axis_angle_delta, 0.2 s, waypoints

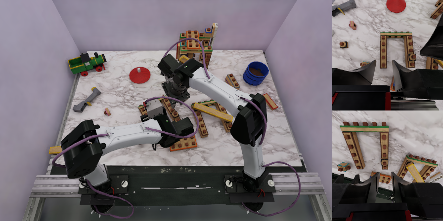R 323 -1 133, 25 14 -96, 44 -90 -2, 37. L 240 99 116, 78 35 -52, 42 -91 2, 50. Camera -107 49 848, 48 -1 -88, -1 -100 0

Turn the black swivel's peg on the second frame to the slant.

right position: -0.7 -0.5 -1.6; rotation: -0.93 0.36 0.00 2.6; gripper: 3.7
left position: -0.1 0.3 -1.4; rotation: 0.62 -0.54 0.57 1.9; gripper: 5.0
